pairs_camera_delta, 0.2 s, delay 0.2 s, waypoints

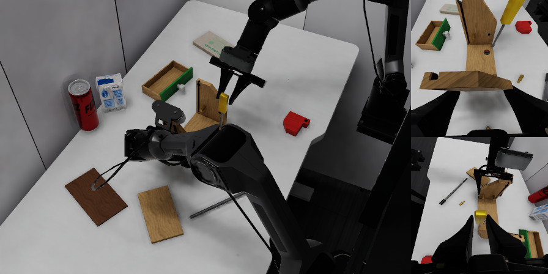R 49 -96 1210, -41 89 18, -87 -44 21, 21. L -64 23 1225, 34 3 94, 87 38 -33, 88. Camera 1023, 0 -64 -77

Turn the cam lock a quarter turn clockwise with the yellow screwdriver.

R: position x=-16 y=-9 z=-4 rotation rx=-3.6 ry=-1.3 rz=+1.9 grip=-14 | L: position x=+0 y=+0 z=+0 rotation rx=+0.3 ry=+0.1 rz=+0.1 grip=-7
